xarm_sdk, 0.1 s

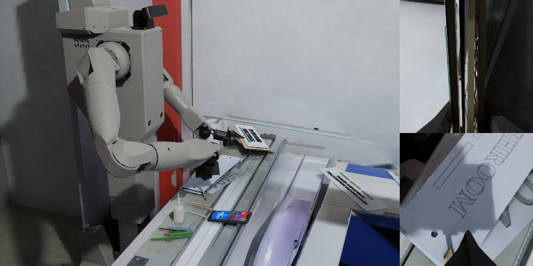R 360 16 62, -30 48 -82, 88 47 -5, 0. L 378 572 45, 95 25 -20, -17 -12 -98, 30. Camera 936 -1583 896, -33 88 -34, 94 35 0
right.set_servo_cartesian([359.7, 15.9, 61.7, -176.6, -34.3, 116.3])
right.set_gripper_position(0)
left.set_servo_cartesian([378.3, 572.2, 45.3, -101.4, -4.0, -74.2])
left.set_gripper_position(279)

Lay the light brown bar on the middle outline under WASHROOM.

right.set_servo_cartesian([363.0, 11.7, 61.7, -176.6, -33.9, 117.1])
right.set_gripper_position(340)
left.set_servo_cartesian([377.7, 574.3, 43.2, -101.8, -4.1, -73.8])
left.set_gripper_position(0)
